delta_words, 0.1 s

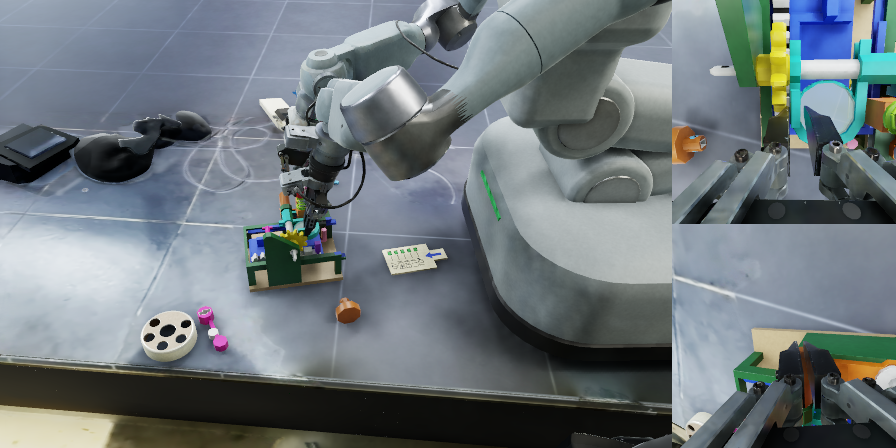R -120 758 999, -31 95 -6, 93 32 17, 6. L -63 752 848, -25 97 -4, -18 0 98, 12. Camera 873, 0 65 76, 100 0 0

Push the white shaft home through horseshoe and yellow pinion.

R right 0 tipaway 0 close 1 L right 2 up 5 tipaway 0 close 1
